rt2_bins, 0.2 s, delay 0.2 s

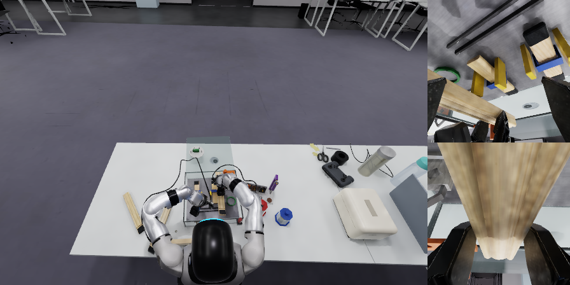R 406 -50 85, 44 1 -90, -4 100 -1, 34. L 281 33 108, 29 -18 -94, 53 85 0, 80. Camera -108 13 1027, 65 -3 -76, -3 -100 2

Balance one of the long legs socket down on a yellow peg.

0 128 128 127 128 128 128 255 128 128 128 128 128 128 16
